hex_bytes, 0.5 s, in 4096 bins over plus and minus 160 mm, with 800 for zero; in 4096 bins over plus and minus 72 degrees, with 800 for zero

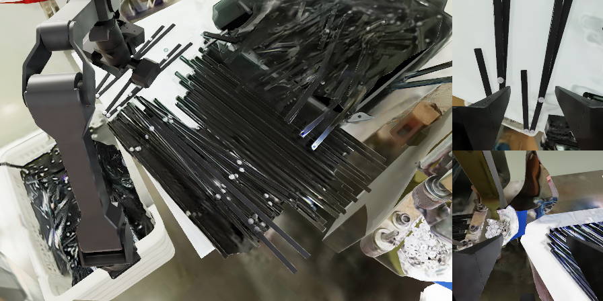R 348 459 -29, 58 66 47, 63 0 -78, 86. L -239 692 535, 3 100 6, 88 1 -47, 61. Camera 725, 0 90 44, 100 0 0

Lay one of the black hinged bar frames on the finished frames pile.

8008008008008008000008028138607F680C7EF44A
